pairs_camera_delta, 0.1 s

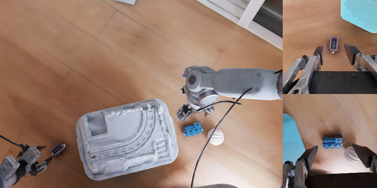R 189 88 1382, 4 42 91, 97 -25 7, 83. L -323 203 1340, 43 -23 87, 72 67 -17, 44. Camera 1445, 0 -24 -97

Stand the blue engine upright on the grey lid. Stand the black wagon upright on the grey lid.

R: position x=-1 y=+0 z=+0 rotation rx=+0.0 ry=-0.1 rz=+0.2 grip=-1 | L: position x=-7 y=+6 z=+8 rotation rx=+0.0 ry=+0.7 rz=+2.9 grip=+1
